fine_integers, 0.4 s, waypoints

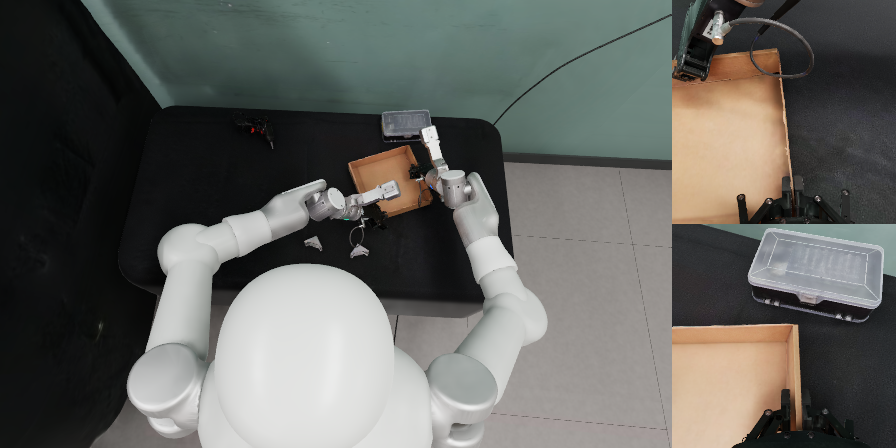R 654 -255 48, 65 24 -72, 34 -94 0, 10. L 487 -152 48, 22 -66 -72, -95 -30 -2, 3. Camera 38 -37 1153, 35 2 -94, 4 -100 -1
65437,-25462,4759,-27550,-4918,-11172,952,48690,-15236,4800,20689,-15332,8439,296

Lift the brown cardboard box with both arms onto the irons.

65144,-25517,6163,-27579,-4844,-11163,451,48446,-15225,6341,20748,-15338,8383,84
